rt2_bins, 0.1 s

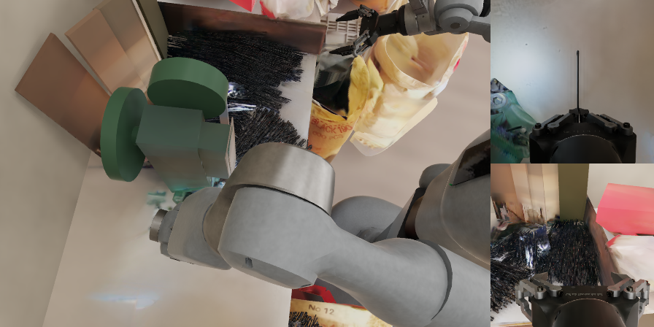R 423 -340 208, 80 21 -57, 26 -97 1, 102. L 467 295 69, 3 -2 -100, -22 97 -3, 3. Camera 312 339 1023, 16 -29 -94, -87 -48 0

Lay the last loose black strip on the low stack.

0 128 128 128 128 128 128 0 115 111 130 127 127 140 255
